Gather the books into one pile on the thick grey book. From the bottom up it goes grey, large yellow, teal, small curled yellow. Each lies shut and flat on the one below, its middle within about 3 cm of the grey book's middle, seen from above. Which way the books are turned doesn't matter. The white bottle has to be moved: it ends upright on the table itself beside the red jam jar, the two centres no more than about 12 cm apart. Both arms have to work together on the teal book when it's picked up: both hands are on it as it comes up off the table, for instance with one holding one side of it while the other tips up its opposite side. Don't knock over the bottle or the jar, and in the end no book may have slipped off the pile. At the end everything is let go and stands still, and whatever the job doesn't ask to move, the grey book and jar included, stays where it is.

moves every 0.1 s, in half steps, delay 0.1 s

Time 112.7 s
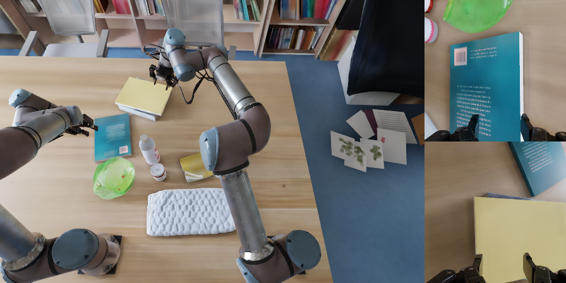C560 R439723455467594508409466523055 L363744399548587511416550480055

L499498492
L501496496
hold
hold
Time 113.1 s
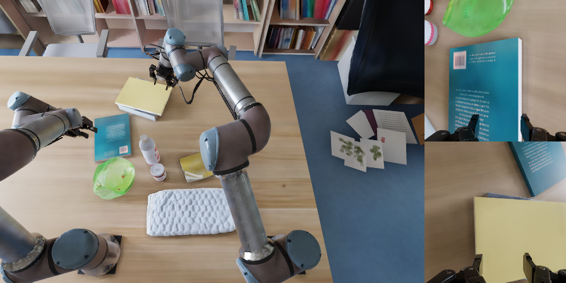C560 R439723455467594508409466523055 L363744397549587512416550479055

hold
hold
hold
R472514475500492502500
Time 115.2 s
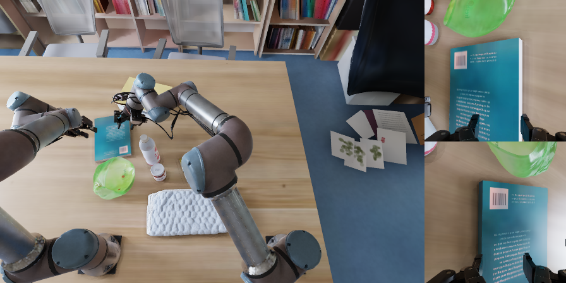C560 R398744406452587487416450478055 L363744397549587512416550479055

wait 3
R500508502 L500508500
R500516502 L502516500
R498524502 L502524500
R498530500 L504528501
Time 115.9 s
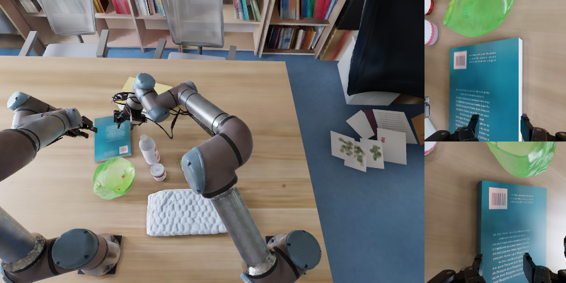C560 R398744406452587488416450478055 L363744397549586512416550479055

R498538500 L504530501
R498538498 L504532501
R498538498 L504530501
R498538498 L502530500
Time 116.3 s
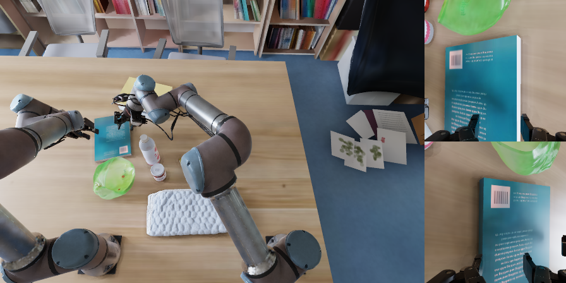C560 R397747406451587488416450478055 L363748397549587512416550479055

R498532498 L502524500
R500530498 L502520500
R500526498 L502518500
R500524498 L502516500
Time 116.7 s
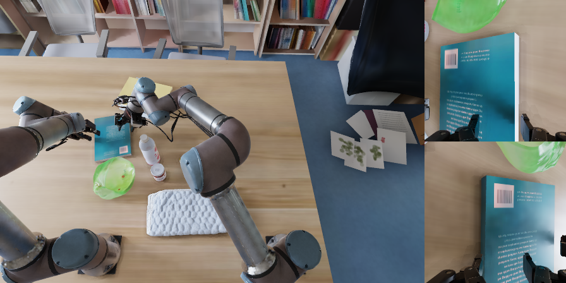C560 R397750406451587488416450478055 L364751397549587512416550479055

R500524498 L502516500
R500524498 L500514500
R500524498 L500514500
R500522498 L502514500
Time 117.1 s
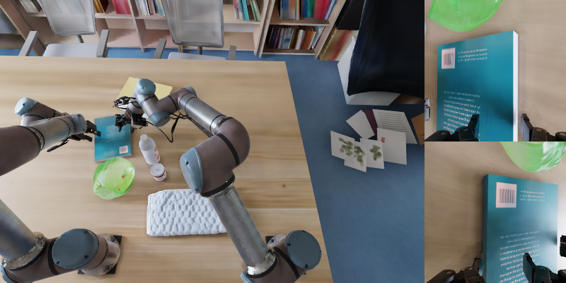C560 R397752406451587488416450478055 L364753397549587512416550479055

R498522498 L504512501
R498518498 L504510501
R496518497 L506510501
R496516497 L506508501
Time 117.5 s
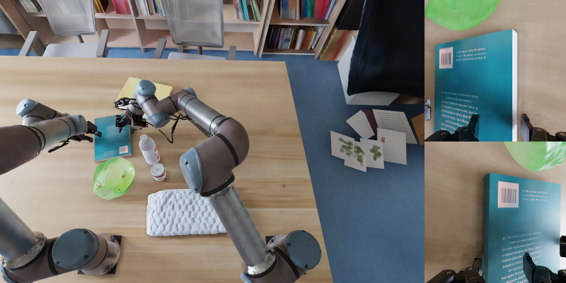C560 R397753406451587488416450478055 L364754398549587512416550479055

R494514497 L506508501
R496512497 L504506501
R496512497 L506506501
R496512497 L506504501
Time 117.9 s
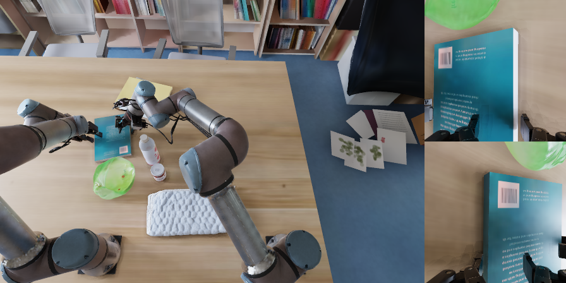C560 R396754406452587488416450478055 L365755398549587512416550479055

R494510497 L506504501
R494510499 L506504501
R494510499 L508502501
R492508499 L508502503
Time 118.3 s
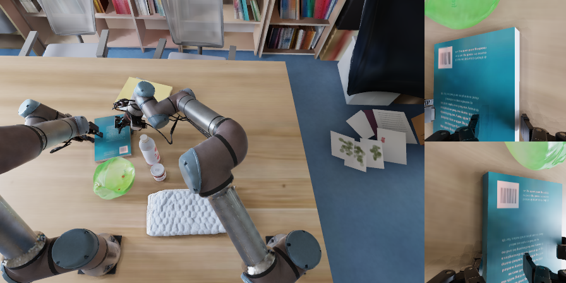C560 R396755406452587488416450478055 L365756398549587512416550479055

R492508497 L508502503
R493506495 L506500503
R495506495 L506500501
R497506495 L504500501
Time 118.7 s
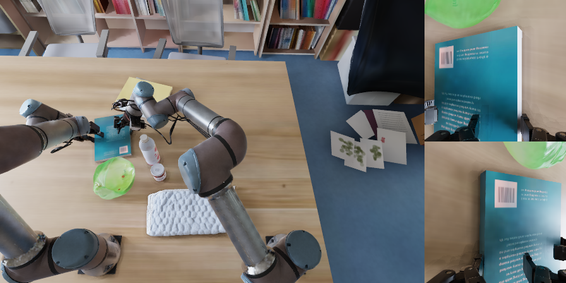C560 R395755405451587488416450478055 L366756398549587512416550479055

R498508498
R498508498
R498508498
R498508498
R499506496
R501506496
R501506496
R497506495 L504500501
R495504493 L506498501
R495496493 L508490501
R493486493 L508482501
R493472493 L508468501
R493458493 L506452503
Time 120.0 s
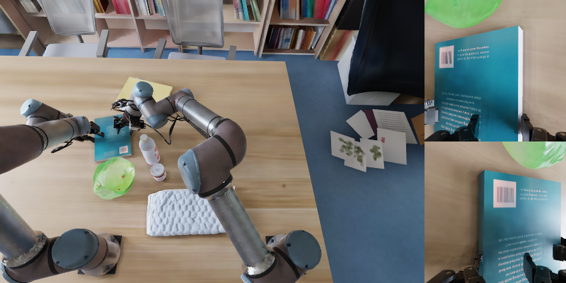C560 R394755405452587488416451479055 L366755398548587512416550479055

R493440495 L506440503
R493428495 L505430505
R493422495 L506424503
R493418495 L506420503
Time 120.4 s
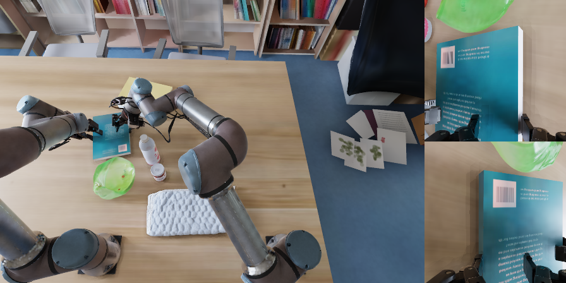C560 R394750405452587488416451479055 L367750398548587511416550478055

R493420495 L506422503
R493424495 L506424503
R493434495 L506434503
R493442495 L506444503
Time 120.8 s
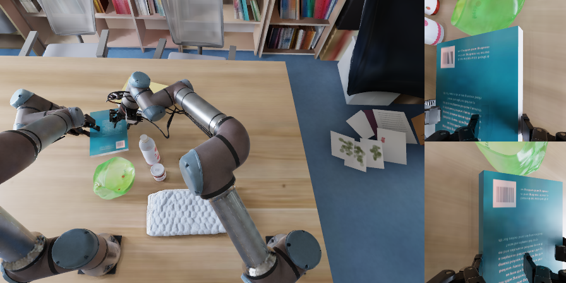C560 R394741405452587488416451479055 L367741398548587511416550478055

R495458493 L506460503
R495470493 L506472503
R495480493 L506482503
R495486495 L506488503
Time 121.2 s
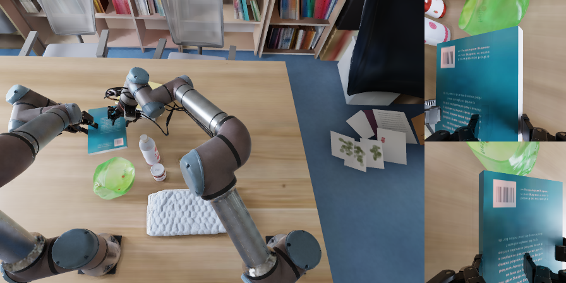C560 R394736405452587488416451479055 L366736398548587511416550478055

R495490495 L506490503
R493492495 L506492503
R493492495 L506492503
R493492495 L506494503
R499492504 L512494514
R504492515500502502500 L518494525
R508494524 L523494534
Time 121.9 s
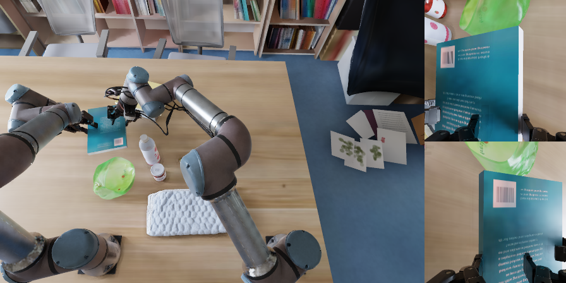C560 R394735405452587488416451479055 L367736398548587511416550478055

R513494530 L528496543502502498500
R508496524 L523496534
R510500524500502502500 L525496536502504498500
R510500524500504502500 L524496538502506498500
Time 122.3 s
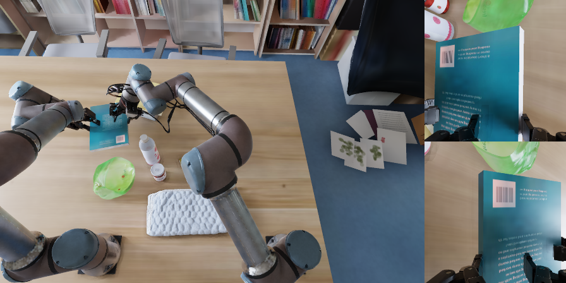C560 R396735409452587489415451480056 L368736402548587512416549479055

R512500528 L528496543500506498500
R513500530500506502500 L529496545500508498500
R515498531500506502500 L529496545500508498500
R515498531500508502500 L529496547500510498500
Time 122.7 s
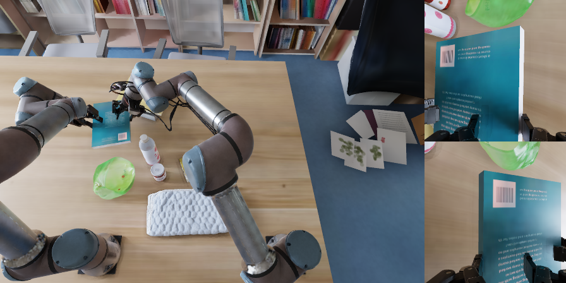C560 R398735413452587490415451482056 L371735407548587511415549481055

R515498531500508502500 L529496547500510498500
R515498531500508502500 L529496547500512498500
R515498531500510502500 L529496547500512498500
R513498530500510502500 L531496547502512498500
